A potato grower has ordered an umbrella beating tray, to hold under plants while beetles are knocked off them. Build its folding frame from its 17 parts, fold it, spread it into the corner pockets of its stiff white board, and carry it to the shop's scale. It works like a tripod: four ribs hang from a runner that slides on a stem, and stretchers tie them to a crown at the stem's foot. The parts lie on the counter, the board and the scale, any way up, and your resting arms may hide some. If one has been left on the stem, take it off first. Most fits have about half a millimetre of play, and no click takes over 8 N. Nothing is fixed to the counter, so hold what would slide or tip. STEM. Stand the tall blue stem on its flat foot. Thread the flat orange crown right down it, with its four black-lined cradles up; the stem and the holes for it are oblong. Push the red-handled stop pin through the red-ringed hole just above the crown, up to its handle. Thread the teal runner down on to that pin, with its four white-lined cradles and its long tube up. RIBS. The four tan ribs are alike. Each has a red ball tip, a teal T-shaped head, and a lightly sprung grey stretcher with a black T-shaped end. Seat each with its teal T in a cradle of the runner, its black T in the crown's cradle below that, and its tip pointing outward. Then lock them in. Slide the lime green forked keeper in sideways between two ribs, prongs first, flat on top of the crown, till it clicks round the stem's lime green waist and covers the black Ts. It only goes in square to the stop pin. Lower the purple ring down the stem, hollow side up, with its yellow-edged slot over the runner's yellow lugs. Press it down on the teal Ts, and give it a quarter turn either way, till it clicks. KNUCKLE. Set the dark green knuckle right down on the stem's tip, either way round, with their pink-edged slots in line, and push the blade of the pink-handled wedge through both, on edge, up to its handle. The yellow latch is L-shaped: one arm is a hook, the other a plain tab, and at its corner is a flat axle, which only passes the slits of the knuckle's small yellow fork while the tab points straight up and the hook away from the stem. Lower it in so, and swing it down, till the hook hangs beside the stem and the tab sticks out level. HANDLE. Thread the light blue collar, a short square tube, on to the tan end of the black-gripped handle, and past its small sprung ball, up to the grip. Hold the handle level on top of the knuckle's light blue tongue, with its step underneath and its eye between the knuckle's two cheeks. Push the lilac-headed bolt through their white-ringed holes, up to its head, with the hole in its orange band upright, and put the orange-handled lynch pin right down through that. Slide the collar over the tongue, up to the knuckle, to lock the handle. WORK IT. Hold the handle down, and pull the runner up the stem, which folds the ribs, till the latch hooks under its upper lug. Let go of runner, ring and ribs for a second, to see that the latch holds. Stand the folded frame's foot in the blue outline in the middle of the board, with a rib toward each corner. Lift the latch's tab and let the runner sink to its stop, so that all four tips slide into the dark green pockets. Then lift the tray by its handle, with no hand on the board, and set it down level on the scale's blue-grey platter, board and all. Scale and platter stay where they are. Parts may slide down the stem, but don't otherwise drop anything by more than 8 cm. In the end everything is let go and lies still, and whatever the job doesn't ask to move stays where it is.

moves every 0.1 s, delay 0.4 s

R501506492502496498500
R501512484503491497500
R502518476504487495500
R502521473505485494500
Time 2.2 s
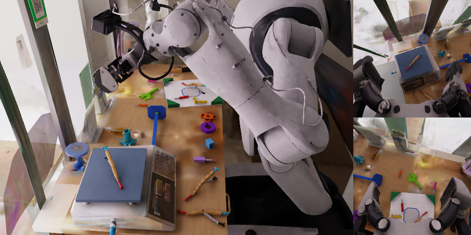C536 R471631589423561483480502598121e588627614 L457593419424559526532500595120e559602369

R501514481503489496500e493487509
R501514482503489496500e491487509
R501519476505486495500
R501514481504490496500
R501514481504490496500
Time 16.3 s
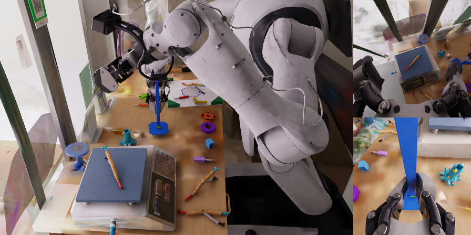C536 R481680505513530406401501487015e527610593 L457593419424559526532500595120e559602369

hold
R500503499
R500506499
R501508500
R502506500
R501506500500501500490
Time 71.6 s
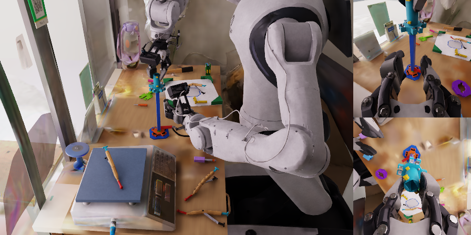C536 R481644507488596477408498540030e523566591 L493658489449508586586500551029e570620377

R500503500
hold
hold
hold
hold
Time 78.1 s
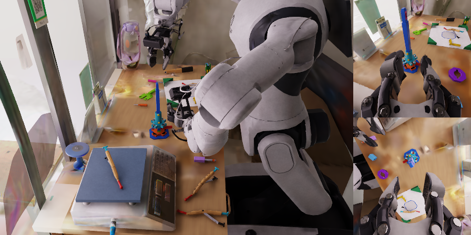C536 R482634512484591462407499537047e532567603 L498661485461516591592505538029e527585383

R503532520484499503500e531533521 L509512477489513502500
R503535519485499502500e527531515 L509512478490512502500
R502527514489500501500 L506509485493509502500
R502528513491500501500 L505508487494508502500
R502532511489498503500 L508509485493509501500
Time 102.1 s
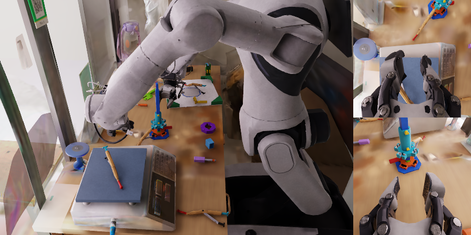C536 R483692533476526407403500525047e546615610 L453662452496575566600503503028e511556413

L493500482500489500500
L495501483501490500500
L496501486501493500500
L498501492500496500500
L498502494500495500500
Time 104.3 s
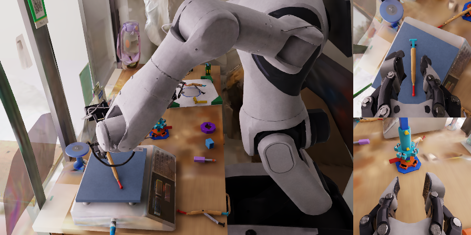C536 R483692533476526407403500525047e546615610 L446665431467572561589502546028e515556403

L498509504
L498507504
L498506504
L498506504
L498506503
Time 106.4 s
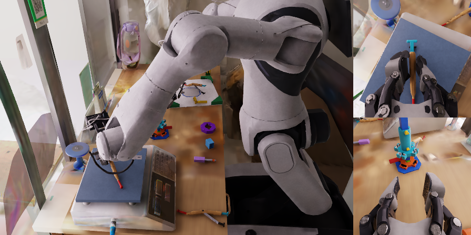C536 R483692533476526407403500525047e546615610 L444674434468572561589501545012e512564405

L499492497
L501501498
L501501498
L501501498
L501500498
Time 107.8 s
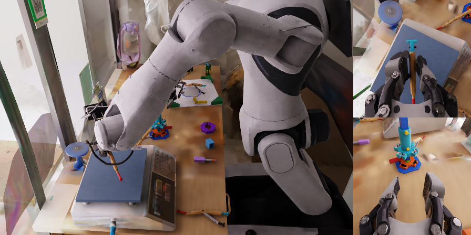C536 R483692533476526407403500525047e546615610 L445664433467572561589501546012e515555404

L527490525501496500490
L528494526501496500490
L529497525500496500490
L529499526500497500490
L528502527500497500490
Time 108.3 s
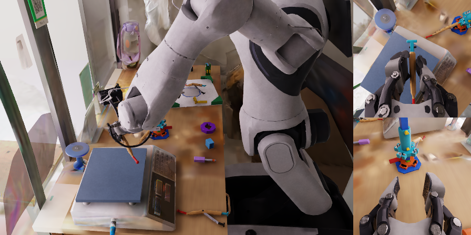C536 R483692533476526407403500525047e546615610 L455656443460571558584502555012e521543404

L528503527501497500490
L527505528501498500490
L526508528500498500490
L527510528500497500490
L527513528501497499490e489514502
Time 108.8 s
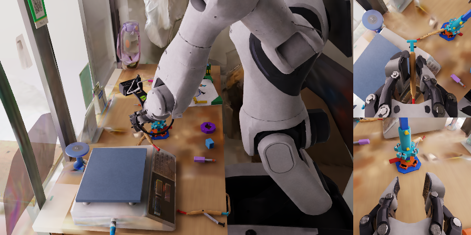C536 R483692533476526407403500525047e546615610 L469656455455571554579503561012e524537406

L525515529501498499490e485519502
L524515529501497499490
L522518529501497500490
L521521529501498500490
L521523528501498499490
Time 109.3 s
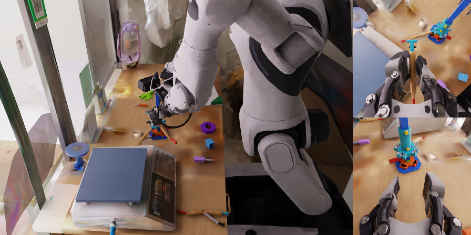C536 R483692533476526407403500525047e546615610 L481661467451571551575504566011e521541409

L518524527501498499490
L514526527501497499490
L512527526501497499490
L509529526501498500490
L505530524501497500490
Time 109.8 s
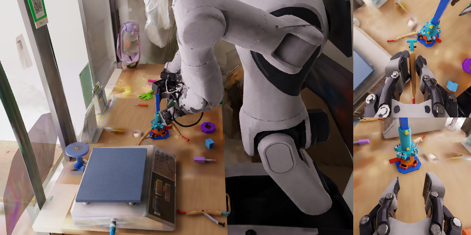C536 R483692533476526407403500525047e546615610 L490670480447570549570504571011e511555413

L504528522
L503518515500499500490
L500515511500498500490
L498515510
L498515510e498511518
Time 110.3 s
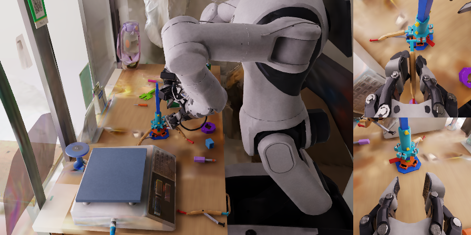C536 R483692533476526407403500525047e546615610 L493684492445569546566503575011e505574421

L498512508500499500490e498507519
L498509506
L499508505
L500507504
L500506504500499500490
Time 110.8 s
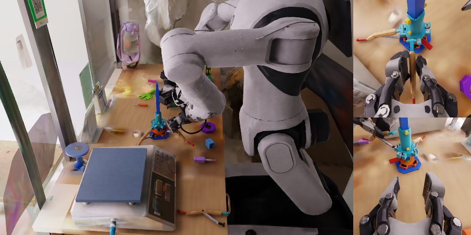C536 R483692533476526407403500525047e546615610 L493692497444569545564503577011e504583427

L500506505
L499505506e500503513
L499504504e499500514
L499502502
hold
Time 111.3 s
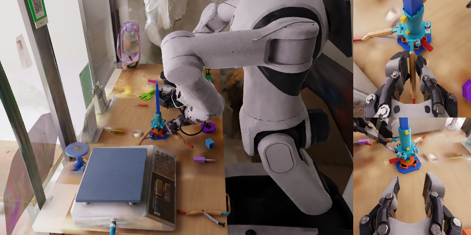C536 R483692533476526407403500525047e546615610 L493695499443570544563503577011e504586431

hold
hold
L500500500499500499506
L500501499498500497500
L500501500
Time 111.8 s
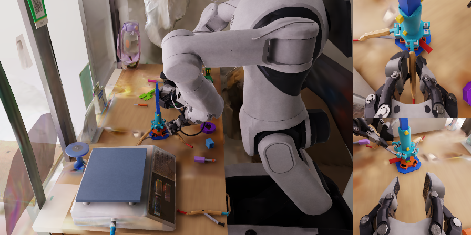C536 R483692533476526407403500525047e546615610 L492697500443570544563503577011e504586434

L500502500
L500503500
L501503500
L502502501e500499507
L502502501e500498508
L502502501
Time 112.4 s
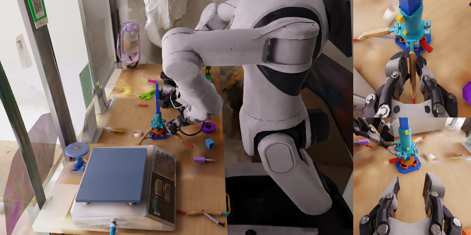C536 R483692533476526407403500525047e546615610 L492697500445571543563503577012e503585435

L503502501
L503502501
L503502501
L502501501
L501502501
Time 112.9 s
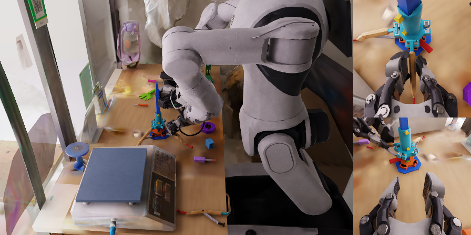C536 R483692533476526407403500525047e546615610 L492698500444571543563503577012e503585437

L500502500
hold
L500501499e500497506
L500501498e500497506
L500501498
L499501497
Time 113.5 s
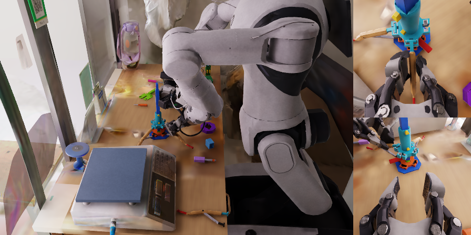C536 R483692533476526407403500525047e546615610 L493698500444571543563503577012e503585437

L499502497
L500502497
L500501498
hold
hold
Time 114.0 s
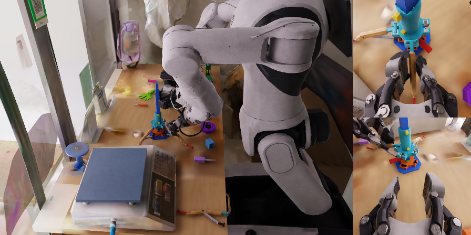C536 R483692533476526407403500525047e546615610 L493698500445571543563502577012e503585439

hold
hold
hold
hold
hold
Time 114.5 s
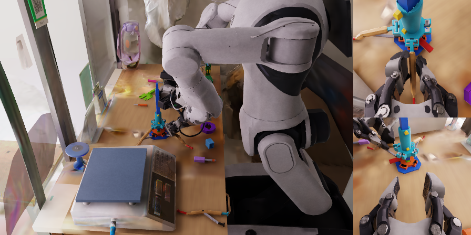C536 R483692533476526407403500525047e546615610 L493699500445572543563503577012e503585439

L501500500501501500490
L501500500501502500490
L501501499
L501501500
L501502501
L501502501
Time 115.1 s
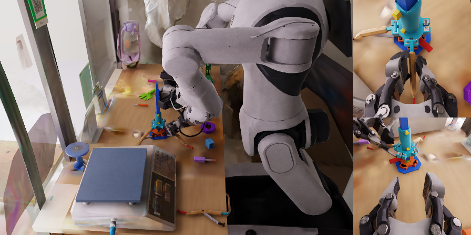C536 R483692533476526407403500525047e546615610 L493699500445571544564502577012e503585439

L501502501
L500503500
L500503500
L501502500
hold
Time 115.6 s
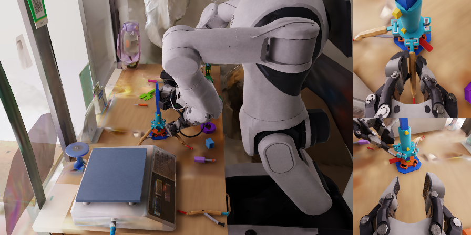C536 R483692533476526407403500525047e546615610 L493699500445571544564502577011e503585439

hold
hold
hold
hold
hold
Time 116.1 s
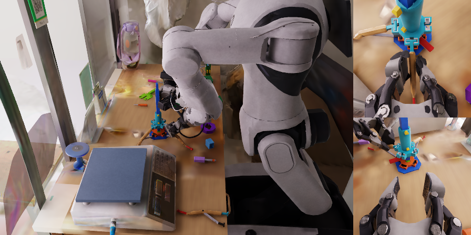C536 R483692533476526407403500525047e546615610 L493700500445571544564502577011e503585439

hold
L500501500500500500514
hold
L500500500500500500496
L499499501500500500490
L499499501500500500494
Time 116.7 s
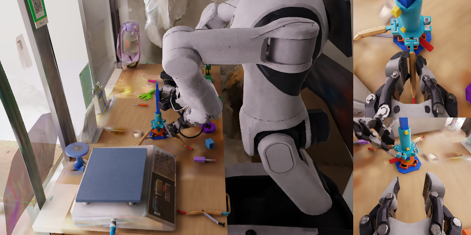C536 R483692533476526407403500525047e546615610 L493700500445571544565502576012e503585439

hold
hold
hold
L499499501501500500508
L499499500501500500508
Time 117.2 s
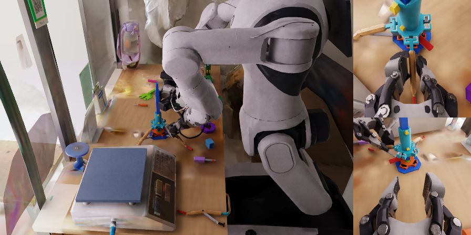C536 R483692533476526407403500525047e546615610 L493700500446572544565502576012e503585439

L499500499500500500505
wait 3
L504495496500500500505
L508490493500500500505
L515482488
L519476485
L513485490
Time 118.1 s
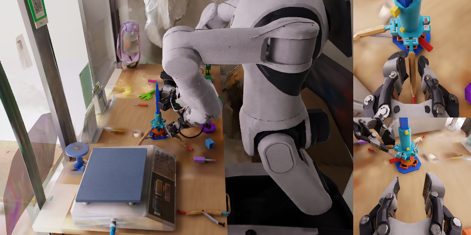C536 R483692533476526407403500525047e546615610 L493699500446571545565502576020e503585438

L505496497
hold
hold
R506499510502496501500 L509493491503503502500
R512499519504492501500 L518487483506505505500
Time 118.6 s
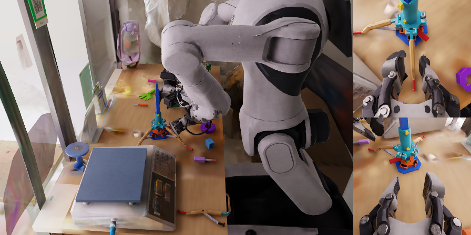C536 R483692533476526407403500525047e546615610 L499692495446571545565502576023e503580433

R513499527506490502500 L524489474506505505500
R514498527506489502500 L525491472507506505500
R513498526506490502500 L524493472507506505500
R514498528506489503500 L522498471507506506500
R517498531507488503500 L521501470508507506500
R512498526506491502500 L516504474506505504500
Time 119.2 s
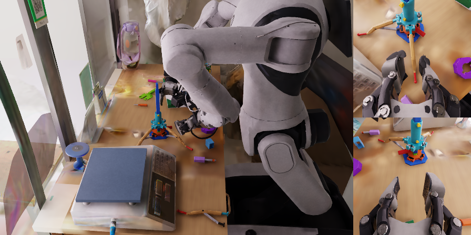C536 R489692540488531406401497512047e547612612 L505686489444562555570500571023e504581428

R512497526506490501496 L510509480506505505500e511522471
R516498529506488502500 L508512485509507507500e515528468
R512498526505491502500 L504514483506504506500
R513499525506490502495 L500518494507505506500
R516498529507488503500 L496522503509507507500e515532489
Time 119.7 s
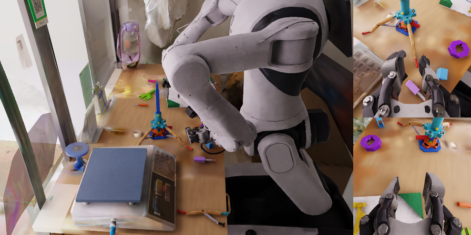C536 R498692553505541409401493491046e547606614 L514684477446546571579499561023e506589419

R512498525506491502500 L496520504507506506500e516527486
R513497525505491502500 L495511499503501503500
R517497528506488502500 L499504500
R513498525506490502500
R513498524505490502493 Le509499482
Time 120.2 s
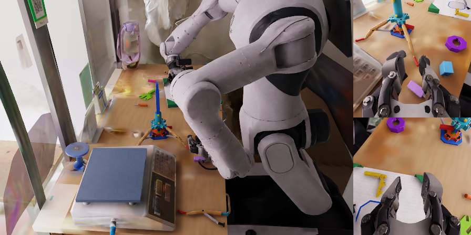C536 R506691567522551417405492470040e547601616 L515692475451527583586500551023e512602410

R517497528506488502493 Le510499479
R514498524505490502495 L497499498
R513497523505490502500 L500499501
R515498525506489502500
R514497524505491502500 Le509499484
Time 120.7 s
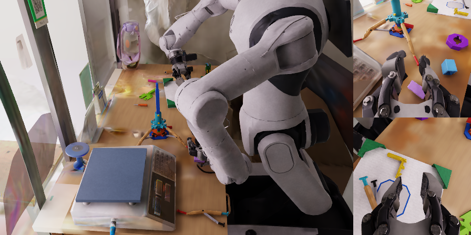C536 R514691580536560428413493451035e548597618 L514694475451525584586500550023e515605405

R508497512502495501500 Le510500482
R506498510502496501500 L498500499
R507499511503494501500e497490499
R507499512503495501500e496490499
R505498510502496500500
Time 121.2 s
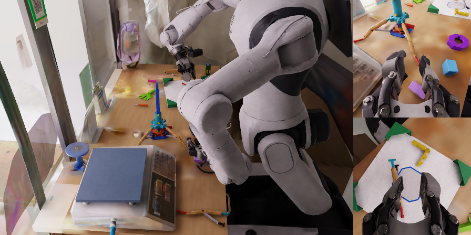C536 R522690592545568441423496436032e549592620 L514693475451525583586500551023e517605402

R504499508501497500500 Le507500489
R504500506502497501500 Le507500489
R503499506502497501500
R503499505
R503499506501498500500
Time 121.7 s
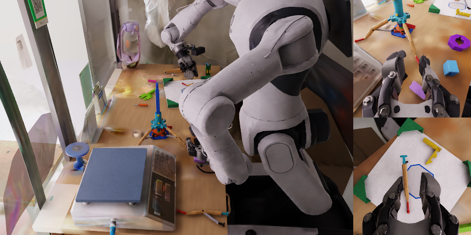C536 R525689597548570448428498430032e549589620 L514693475451525583586500551023e518605400

R504499506e495492498
R502499502e494493497
hold
hold
hold
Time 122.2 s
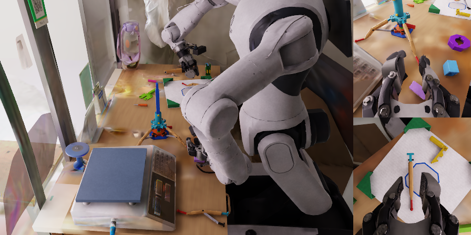C536 R527689600550572451431499428032e550588620 L514693475451525583586500551023e520605398

hold
R502510498
R504518496500499500500
R506519496
R503511498
R503509499
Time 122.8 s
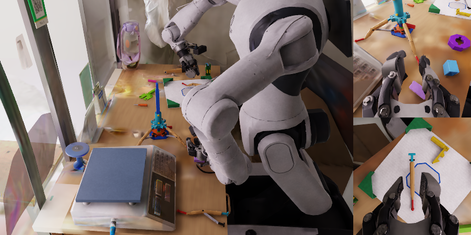C536 R527690600550572452431499427032e548586619 L514693475451525583586500551023e520605398

R502509498
R503509498
R502507498e494500496
R501507499e494499496
R502506501
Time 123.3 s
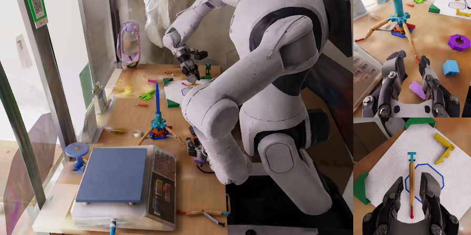C536 R529696599551572452432499427032e546590618 L514693475451525583586500551023e520605398

R502506500
R503507499
R501505499
R501502500501500500468
R500500500501500501468
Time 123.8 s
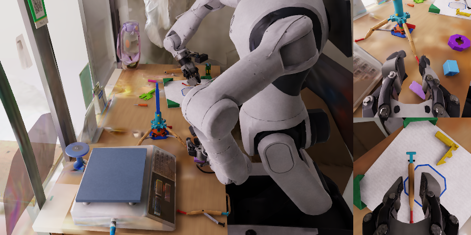C536 R529700598550572452432499427032e544591617 L514693475451525583586500551023e520605398

R500500500500500500481
R500500501500500500489
R501500501500500500489
R501500500500500500489
hold
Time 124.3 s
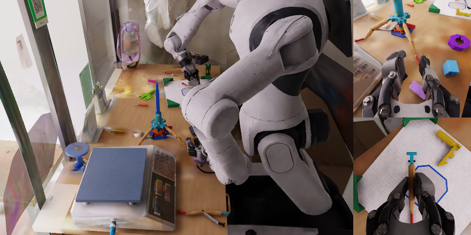C536 R530701597550572453432499427012e544592616 L514693475451525583586500551023e520605398

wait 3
R499494500
R499488500
R497477502
R496469504
R496479503
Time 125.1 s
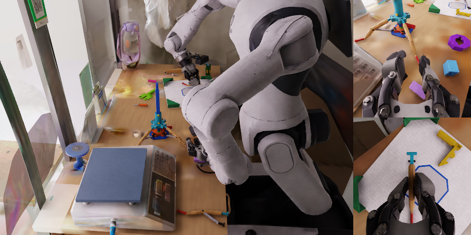C536 R530701598550572453432499426012e545591617 L514693475451525583586500551023e520605398

R498493501
hold
hold
hold
R499497496500505499490
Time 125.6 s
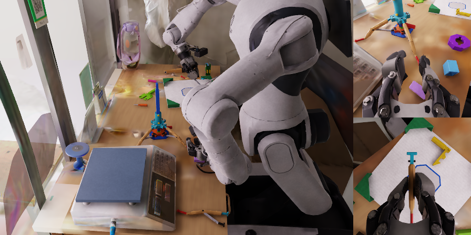C536 R528691599550573453432499426012e548585619 L514693475451525583586500551023e520605398

R497494491500510500490
R491492482499515501490
R487490476498518501490
R485490471498518501490
R485491467499518501490
R490494477499511501490
R490495477498509501490
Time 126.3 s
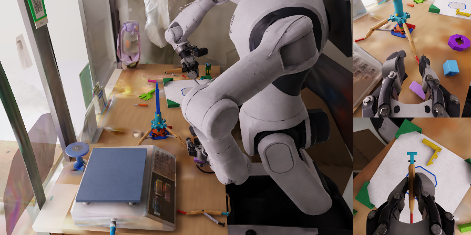C536 R526689594542572445421500439012e552584621 L514693475451525583586500551023e520605398

R485496471499513500490
R489496473499511500490
R490498473499511500490
R487499469499513500490e502499501
R489498469499511500490e499497500
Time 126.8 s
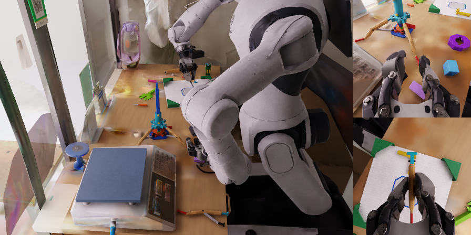C536 R519686580525572435407498462012e559584625 L514693475451525583586500551023e520605398

R489499470500511500490
R486500467499512500490
R488500468499511500490
R489502468499512500490
R487502466499513500490
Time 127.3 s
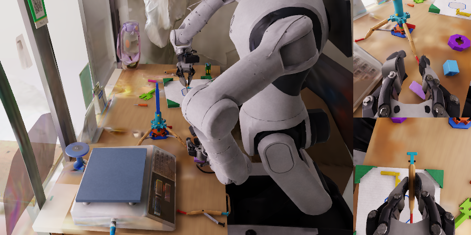C536 R512685566510572431401498484012e561585625 L514693475451525583586500551023e520605398

R490503468499511500490
R490504468499511500490
R489506467499513499490
R491505470499511499490
R491507471499511499490
